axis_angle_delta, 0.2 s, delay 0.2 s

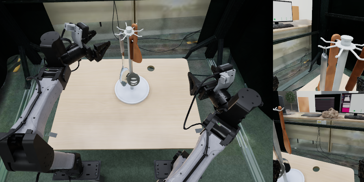R 272 -281 385, 95 32 -1, 32 -95 -1, 93. L 425 94 409, 69 -72 -4, -72 -69 5, 93. Camera -101 -47 861, 53 0 -85, -1 -100 -1

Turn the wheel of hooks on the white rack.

right position: 0.0 0.0 0.0; gripper: 9.4
left position: -1.1 -1.7 1.1; rotation: 0.00 -0.30 -0.95 8.4; gripper: 9.4
